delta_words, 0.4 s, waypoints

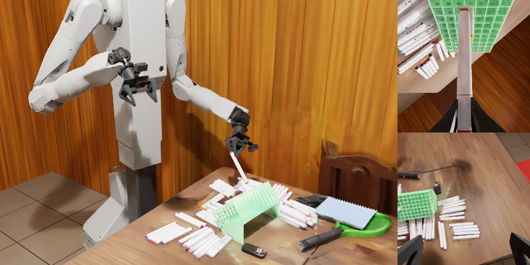R -199 398 1427, 49 63 -61, -79 2 -61, 89. L 154 683 1586, -20 54 -82, 54 -64 -55, 13. Base. Head 8 66. Camera 920, 0 34 94, 100 0 0

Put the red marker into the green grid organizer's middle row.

R right 0 tipaway 0 L left 1 down 10 near 10 cw 1 close 13 B500500500
